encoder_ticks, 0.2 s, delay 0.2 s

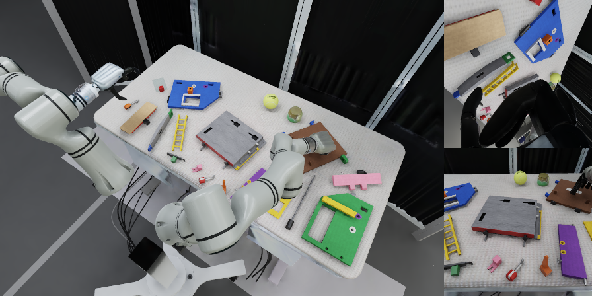R joints 64 -104 32 -38 10 45 -54, 595 -264 25, 30 54 -79, 86 -50 -2, 34, tips -17 95 113, -33 123 135, -29 87 77, -41 86 60, -60 81 54. L joints -5 -66 -3 -91 89 89 6, 332 407 187, 46 -53 -71, 83 -3 56, 102, tips 24 68 134, 41 158 139, 36 84 80, 48 85 63, 64 81 53. Camera -136 -338 976, 46 31 -83, 57 -82 0
2771,862,2409,1611,2160,2555,1429,34,-17,95,113,-33,123,135,-29,87,77,-41,86,60,-60,81,54,1996,1295,2019,1012,3065,3056,2118,102,24,68,134,41,158,139,36,84,80,48,85,63,64,81,53

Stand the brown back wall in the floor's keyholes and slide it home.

2775,848,2408,1635,2156,2542,1433,30,-17,94,113,-33,123,135,-29,87,77,-41,86,60,-60,81,54,1996,1295,2019,1012,3065,3056,2118,102,24,68,134,41,158,139,36,84,80,48,85,63,64,81,53
